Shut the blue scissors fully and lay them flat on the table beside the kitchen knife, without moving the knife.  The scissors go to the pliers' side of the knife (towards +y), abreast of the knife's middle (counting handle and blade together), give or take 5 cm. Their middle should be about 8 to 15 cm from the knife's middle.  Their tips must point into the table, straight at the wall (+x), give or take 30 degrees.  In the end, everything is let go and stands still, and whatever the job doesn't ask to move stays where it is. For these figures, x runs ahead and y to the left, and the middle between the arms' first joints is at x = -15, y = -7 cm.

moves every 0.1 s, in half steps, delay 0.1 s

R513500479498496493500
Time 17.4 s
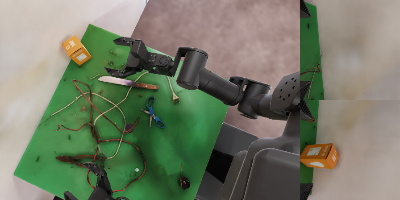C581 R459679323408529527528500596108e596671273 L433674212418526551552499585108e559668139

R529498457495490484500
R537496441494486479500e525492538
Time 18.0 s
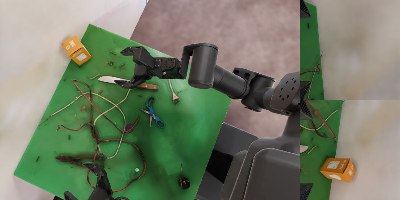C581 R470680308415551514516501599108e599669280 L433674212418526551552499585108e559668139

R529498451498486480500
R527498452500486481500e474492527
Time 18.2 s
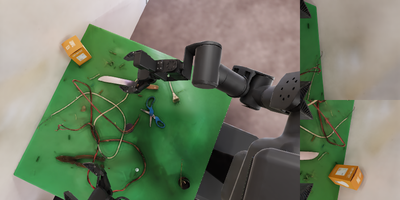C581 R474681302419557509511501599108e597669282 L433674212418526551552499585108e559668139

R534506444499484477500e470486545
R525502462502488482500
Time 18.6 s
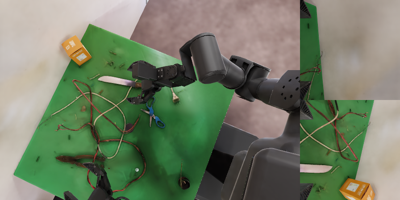C581 R479683291427568500502501600108e593665292 L433674212418526551552499585108e559668139

R530516472502488475500e479458581
R537524466503486472500e469456574
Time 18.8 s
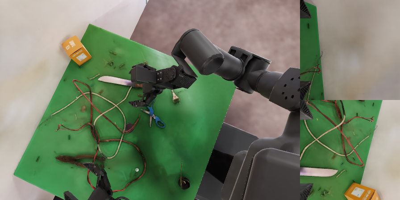C581 R483684287432574497497501600108e590662299 L433674212418526551552499585108e559668139

R537532460505484468500
R522524474503488478500
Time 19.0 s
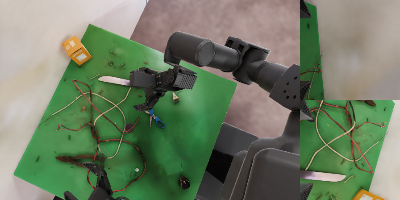C581 R487687283441581495492501600108e587658304 L433674212418526551552499585108e559668139

R518526472503486480500e474456552
R529536465505484472500e466442562
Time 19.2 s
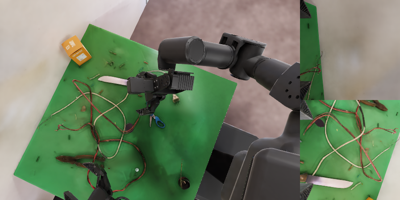C581 R489689280447584492488502599108e584654309 L433674212418526551552499585108e559668139

R534548463510480465500
R532550462509480467500
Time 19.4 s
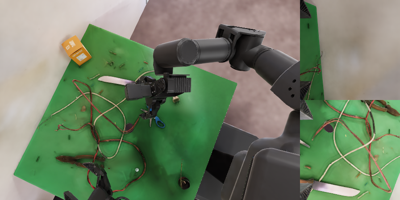C581 R493694275458590491481502598108e580650314 L433674212418526551552499585108e559668139

R527554465511480468500
R525558464511480468500e426452513
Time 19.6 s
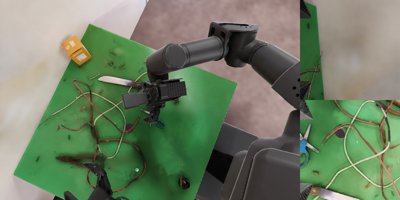C581 R496700272470595491475501597108e573646315 L433674212418526551552499585108e559668139

R522560467513480468500e422452505
R520560479515480469500
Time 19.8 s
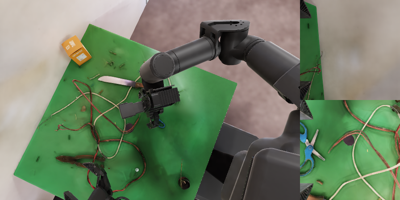C581 R499706268481598493468501595108e566643315 L433674212418526551552499585108e559668139

R511536487508488482500
R508534488507488485500
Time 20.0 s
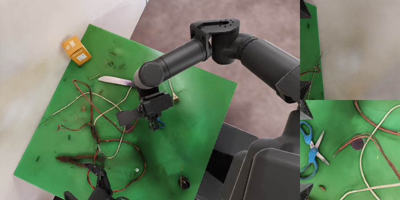C581 R500710266490599495464501593108e560641313 L433674212418526551552499585108e559668139

R510542491510488484500e451474488
R510544484508488484500e448470486
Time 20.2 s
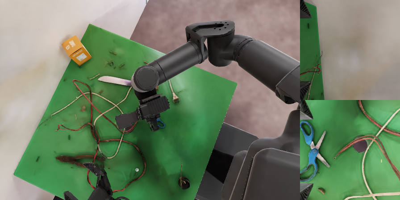C581 R502715264496600496460502592108e556639312 L433674212418526551552499585108e559668139

R503526499508492490500
R503522499504494495500
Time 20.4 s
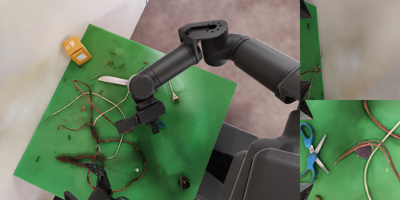C581 R502718264500600499457501590108e553637310 L433674212418526551552499585108e559668139

R503522497503494499500
R504522493500494500500e492486506
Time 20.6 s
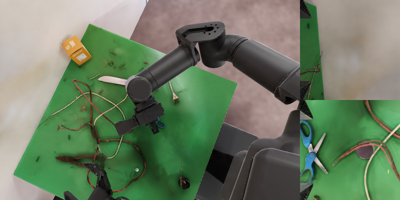C581 R502720264500600500455500589108e551637309 L433674212418526551552499585108e559668139

R504518493e490476511
R501512504502496501500
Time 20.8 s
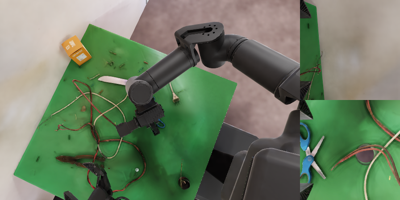C581 R502722262500600499454501589108e551636310 L433674212418526551552499585108e559668139

R501512503502496501500
R503514497
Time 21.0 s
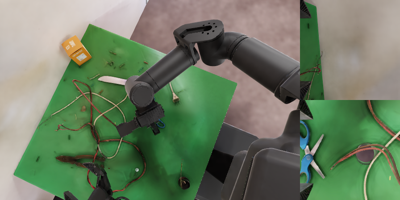C581 R502723263499600500453500588108e550635310 L433674212418526551552499585108e559668139

R506514494501496498500e490482505
R506508496e489480507
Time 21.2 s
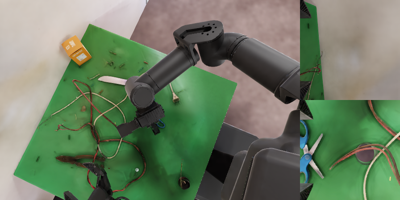C581 R503725262501600499453501588108e550635310 L433674212418526551552499585108e559668139

R498500506
hold
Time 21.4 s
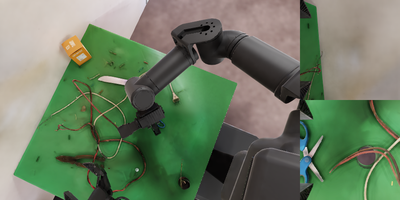C581 R503725262501600500452500588108e549633310 L433674212418526551552499585108e559668139

hold
hold
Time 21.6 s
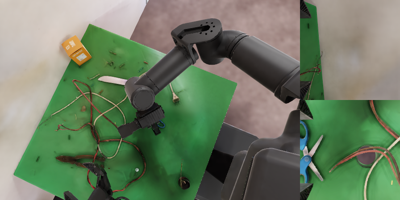C581 R503725262501600500452500588108e549633310 L433674212418526551552499585108e559668139

R490514503
R481526506499498502500
R486536504
